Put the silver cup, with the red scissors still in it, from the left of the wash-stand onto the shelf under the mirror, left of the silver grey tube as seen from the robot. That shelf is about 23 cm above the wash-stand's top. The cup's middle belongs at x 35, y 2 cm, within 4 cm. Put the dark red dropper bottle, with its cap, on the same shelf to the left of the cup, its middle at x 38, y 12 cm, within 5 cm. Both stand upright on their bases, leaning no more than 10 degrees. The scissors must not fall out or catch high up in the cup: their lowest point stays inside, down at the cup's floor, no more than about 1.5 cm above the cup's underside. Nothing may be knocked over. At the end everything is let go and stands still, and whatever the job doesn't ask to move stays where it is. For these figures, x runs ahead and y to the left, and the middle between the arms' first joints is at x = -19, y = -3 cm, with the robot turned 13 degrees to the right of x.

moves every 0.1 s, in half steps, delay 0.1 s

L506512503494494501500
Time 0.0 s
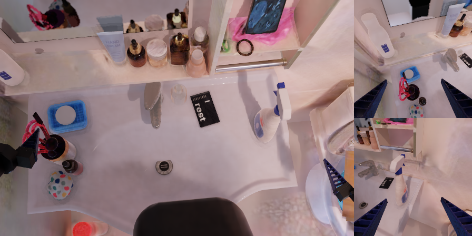C574 R594698288456528585588498547104e599649172 L410670295514559580599500483103e381640180

L513526506488490502500
L525540506481486503500
L527548506477480503500
L534552503475478502494e476482605
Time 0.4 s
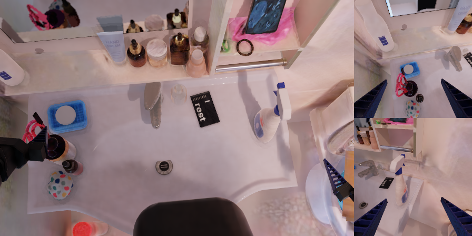C574 R594698288456528585588498547104e599649172 L412676297505567574600499494103e380636189

L534550501475476502494e482488617
L536546500480474501483
L533546495482472499485
L532546489482472499478
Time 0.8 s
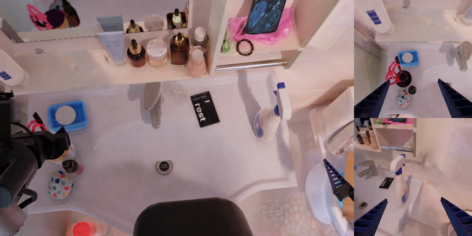C574 R594698288456528585588498547104e599649172 L419687297492578562599499515089e377632211

L532544487484470498485
L531542485488468498485
L529544482488468498492
L527548480490466496500e539484575
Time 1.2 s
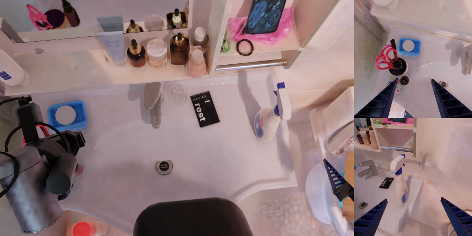C574 R594698288456528585588498547104e599649172 L426696294480584550592499538066e382629231

L525550480492464497500e542486569
L522550477496466499500
L522552477498466502500
L516560474497466504500
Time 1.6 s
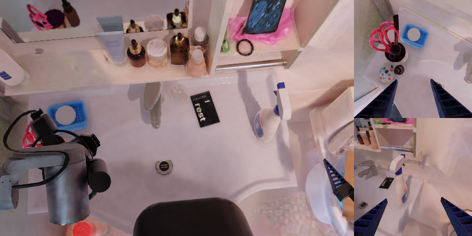C574 R594698288456528585588498547104e599649172 L431706289470587540579499562064e390628247

L514564474501466504500
L504568474505470507500
L498566475504478511500
L494558475502482510500e555514547
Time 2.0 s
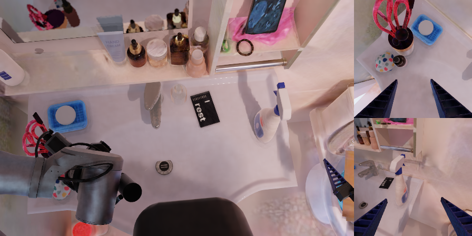C574 R594698288456528585588498547104e599649172 L434719284459585534562499579064e401632261

L488546484503488509500e546504531
L483532493505494509500
L485526494505498509500
L487522494503498507500
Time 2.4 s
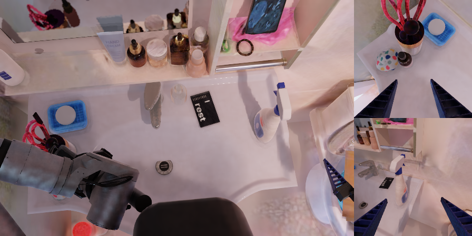C574 R594698288456528585588498547104e599649172 L432728282451581533555499583064e410635268

L489520492501498504500
L491516495501498504500e521498509
L492512497e523494510
L494508499501500504500
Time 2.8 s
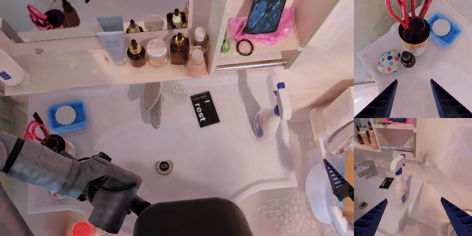C574 R594698288456528585588498547104e599649172 L429732280448579533554500584064e413637270

L496510499
L494510499503498505500
L494510499
L496506497
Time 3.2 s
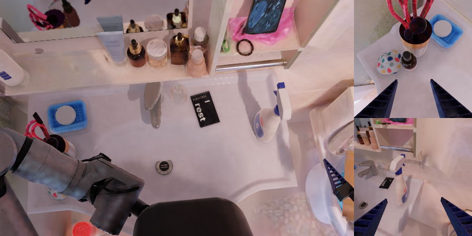C574 R594698288456528585588498547104e599649172 L429734280446577534554500584064e415638272

hold
hold
hold
L483516503503504505500
L467530507506506511500
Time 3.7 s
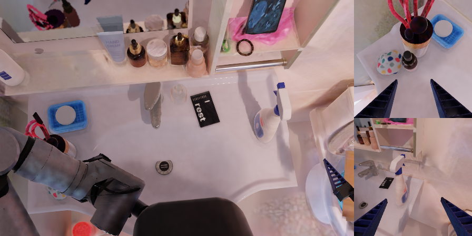C574 R594698288456528585588498547104e599649172 L428735281446576535554499584064e416640272

L454542507504510511500
L451546517505514509500
L465530507501508506500
L475522504
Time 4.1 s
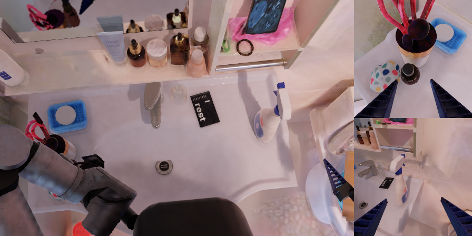C574 R594698288456528585588498547104e599649172 L420742283444571543561499579064e414646273

L482524513
L485516508500498500465
L494504501500498500465
L498500500500498500479
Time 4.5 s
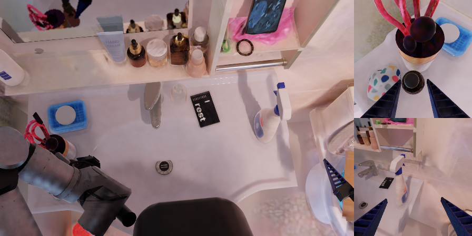C574 R594698288456528585588498547104e599649172 L417746285444571543561500579046e413648273

L498500500500500500489
L500500500500500500489
L500500502500500500489
L500488500
L500474500
L516458504
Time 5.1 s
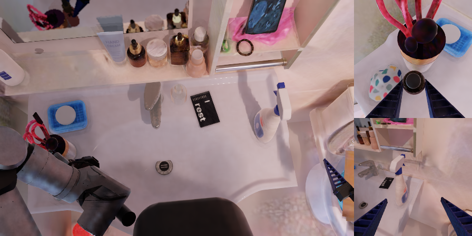C574 R594698288456528585588498547104e599649172 L417745284444571543561500580041e412646273

L527450508
L532450517
L529450521
L518468515
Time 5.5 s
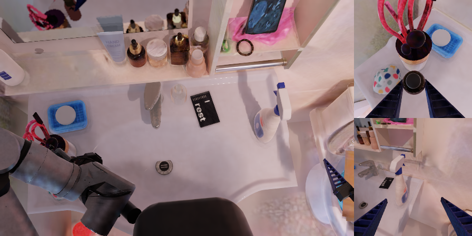C574 R594698288456528585588498547104e599649172 L421736286444571542561501580041e414640272

L507488509
L499498504
L498498502
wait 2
L506478511500504500490
L513456522
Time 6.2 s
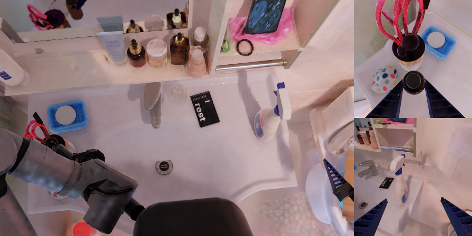C574 R594698288456528585588498547104e599649172 L423732287444571543561501579041e414637271

L517436537500510498490
L513424547502516498490
L504414553504518499490
L497412556502520498490
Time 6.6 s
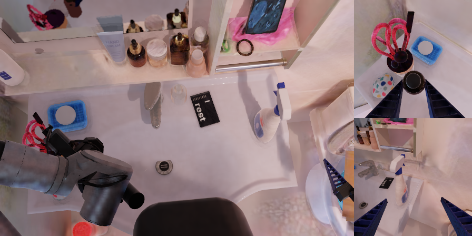C574 R594698288456528585588498547104e599649172 L424719295448571547568501573041e409627263

L489414559502520498490
L487414559502520498490
L483416560503522496490
L480416564503524496490
